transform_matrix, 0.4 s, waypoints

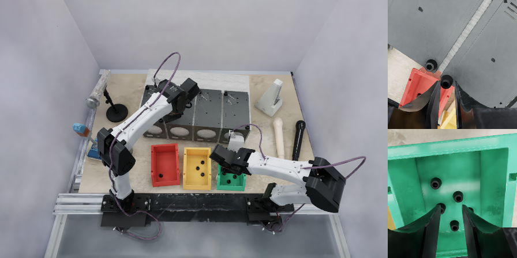R 155 -145 55, 48 -9 -87, -12 -99 4, 31. L 313 126 215, 44 35 -83, 49 -86 -10, 16. Camera -143 22 970, 47 -1 -88, 0 -100 1
right matrix: 0.870 -0.121 0.479 0.155 -0.088 -0.992 -0.091 -0.145 0.486 0.037 -0.873 0.055; gripper: 0.031
left matrix: 0.749 0.492 0.443 0.313 0.364 -0.865 0.346 0.126 0.553 -0.098 -0.827 0.215; gripper: 0.016

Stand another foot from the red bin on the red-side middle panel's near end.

right matrix: 0.860 -0.124 0.495 0.157 -0.064 -0.989 -0.136 -0.155 0.507 0.085 -0.858 0.049
left matrix: 0.753 0.493 0.437 0.313 0.374 -0.866 0.333 0.126 0.542 -0.087 -0.836 0.213; gripper: 0.011
